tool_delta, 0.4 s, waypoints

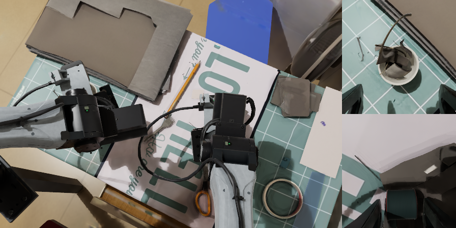R 91 801 130, -3 97 26, 99 1 10, 42. L -179 735 201, -22 82 54, 92 0 38, 74. Camera 826, 0 97 23, 100 0 0

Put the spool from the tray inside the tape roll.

R502500499500500500494 L499500500500500499499
